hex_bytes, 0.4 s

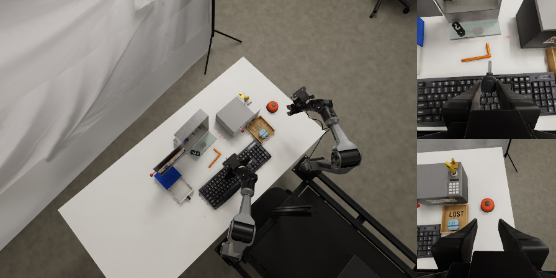R 429 1234 549, -32 86 41, 80 1 60, 39. L 109 1323 242, -27 88 39, 78 -4 63, 29. Camera 1434, -1 96 28, 100 1 0

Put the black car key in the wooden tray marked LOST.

800800800800800800993820A3789079188D905C21
